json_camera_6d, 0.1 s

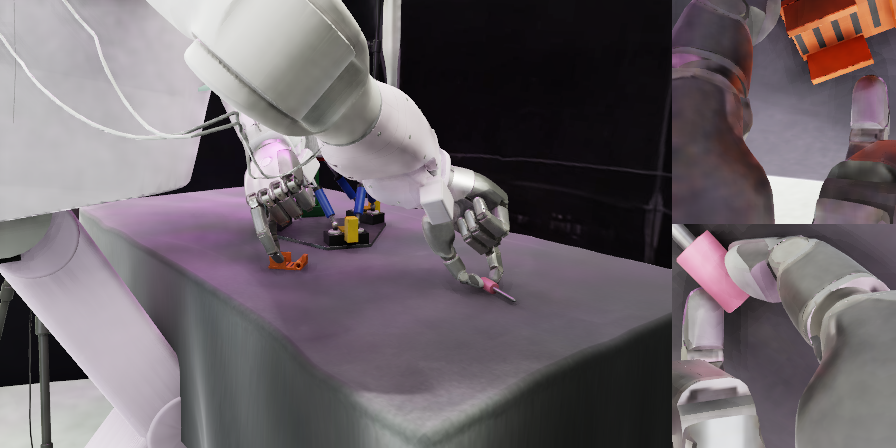R 204 81 813, 29 94 -17, -91 21 -35, 12, tips -45 -88 191, -45 -106 192, -27 -78 95, -8 -80 90, 11 -87 79. L -87 43 923, 25 96 16, 21 11 -97, 47, tips -55 67 196, -54 126 196, -30 81 94, -8 84 90, 10 90 79. Camera 267, 0 -98 -22
{"right": {"position": [0.204, 0.081, 0.813], "rotation": [0.294, -0.261, -0.919, -0.911, 0.214, -0.352], "gripper": 0.012, "thumb": [-0.045, -0.088, 0.191], "index": [-0.045, -0.106, 0.192], "middle": [-0.027, -0.078, 0.095], "ring": [-0.008, -0.080, 0.090], "little": [0.011, -0.087, 0.079]}, "left": {"position": [-0.087, 0.043, 0.923], "rotation": [0.946, -0.274, 0.172, 0.208, 0.108, -0.972], "gripper": 0.047, "thumb": [-0.055, 0.067, 0.196], "index": [-0.054, 0.126, 0.196], "middle": [-0.030, 0.081, 0.094], "ring": [-0.008, 0.084, 0.090], "little": [0.010, 0.090, 0.079]}}

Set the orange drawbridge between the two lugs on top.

{"right": {"position": [0.204, 0.081, 0.813], "rotation": [0.294, -0.262, -0.919, -0.911, 0.213, -0.352], "gripper": 0.000, "thumb": [-0.046, -0.087, 0.192], "index": [-0.045, -0.106, 0.192], "middle": [-0.027, -0.078, 0.095], "ring": [-0.008, -0.080, 0.090], "little": [0.011, -0.087, 0.079]}, "left": {"position": [-0.085, 0.046, 0.923], "rotation": [0.947, -0.271, 0.175, 0.210, 0.106, -0.972], "gripper": 0.046, "thumb": [-0.055, 0.067, 0.196], "index": [-0.054, 0.125, 0.196], "middle": [-0.030, 0.081, 0.094], "ring": [-0.008, 0.084, 0.090], "little": [0.010, 0.090, 0.079]}}
